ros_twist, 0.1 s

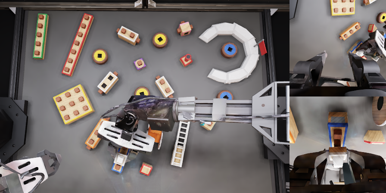R -81 67 59, -54 19 -82, -33 -95 0, 30. L -78 225 186, 7 -23 -97, 38 -90 24, 50. Camera 3 0 712, 14 0 -99, 0 -100 0

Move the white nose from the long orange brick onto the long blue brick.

right_twist: {linear: {x: -0.009, y: 0.002, z: 0.000}, angular: {x: 0.07, y: 0.07, z: -0.04}}
right_gripper: {position: 0.000}
left_twist: {linear: {x: 0.000, y: 0.000, z: 0.000}, angular: {x: 0.00, y: 0.00, z: 0.00}}
left_gripper: {position: 0.051}
